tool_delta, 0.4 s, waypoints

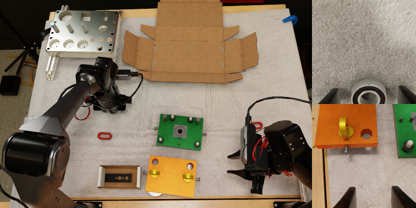R 157 735 117, -64 77 8, 13 1 99, 32. L -198 837 324, -1 100 0, 100 1 -2, 52. Camera 853, -6 93 37, 100 7 0

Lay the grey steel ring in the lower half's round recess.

R500500500500500500499 L500500500500500500456
